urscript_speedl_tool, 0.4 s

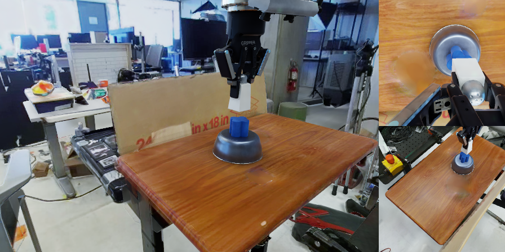R 111 97 490, -1 100 0, -83 0 -56, 32. Camera 245, 0 34 94, 100 0 0

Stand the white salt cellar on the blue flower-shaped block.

speedl(in_tool([0.001, 0.000, 0.005, 0.00, 0.00, 0.00]), a=5)
rq_move(255)
